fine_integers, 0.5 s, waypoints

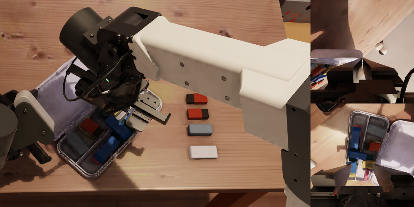R 287 -41 65, 12 -3 -99, 51 86 4, 49. L 311 98 74, 84 -28 -45, 53 57 63, 2. Camera -22 4 696, 45 -16 -88, -6 -99 15
28659,-4104,6530,8089,29036,129,4921,31146,9793,7381,10827,17471,2878,213

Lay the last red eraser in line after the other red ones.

27443,-156,4415,9891,29860,-41,4961,31152,9792,7387,10821,17461,2873,0
